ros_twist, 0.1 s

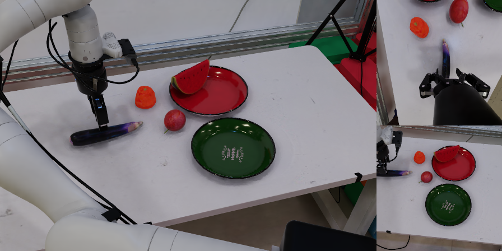R 433 325 72, 0 0 -100, -80 -61 0, 71. Camera -278 -113 813, 70 19 -69, 26 -97 0

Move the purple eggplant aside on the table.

twist: {linear: {x: 0.002, y: -0.003, z: -0.107}, angular: {x: 0.00, y: 0.00, z: 0.00}}
gripper: {position: 0.070}
